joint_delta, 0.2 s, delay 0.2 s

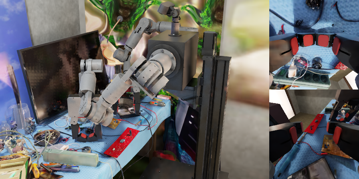R joints 1 81 111 65 -143 -64 37, 267 18 105, -33 82 -47, 93 37 0, 106. L joints -129 -84 145 -104 -39 117 -1, 399 257 -16, 0 -1 -100, -94 -34 0, 0. Camera -420 1593 866, 35 -87 -34, -93 -37 0

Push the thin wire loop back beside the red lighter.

L500506496497496497517500
